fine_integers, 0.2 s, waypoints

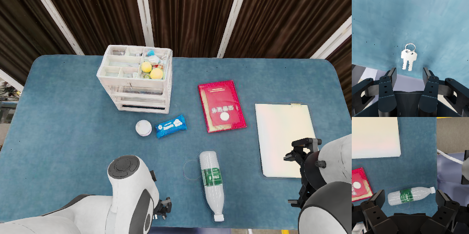R 328 -255 296, -3 0 -100, -100 2 3, 85. L 197 59 21, -38 -17 -91, 41 -91 0, 45. Camera 275 -1 750, 37 3 -93, 9 -100 0
32778,-25488,29572,21790,-22297,-273,8489,19676,5941,2106,29181,6210,-6436,4541

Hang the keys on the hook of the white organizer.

32778,-25488,29572,21790,-22297,-273,8489,19668,5935,2087,29210,6181,-6440,4555
